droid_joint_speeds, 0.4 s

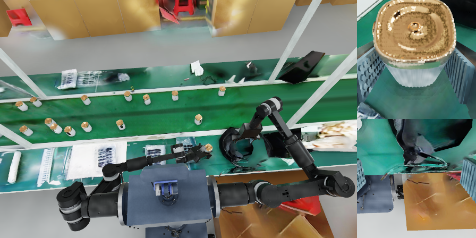R joints 20 5 -111 98 107 29, 321 -442 281, 1 -1 -100, -3 -100 1, 84. L joints 33 112 -55 148 -42 143, 375 -267 61, 42 -58 -70, -81 -59 0, 49. Camera -137 -40 1398, 50 -3 -87, -8 -100 -1

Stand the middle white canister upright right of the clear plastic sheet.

[0.00, 0.00, 0.00, 0.00, 0.00, 0.00, 0.02, 0.01, 0.01, 0.00, 0.00, 0.01, 0.00, 0.50]
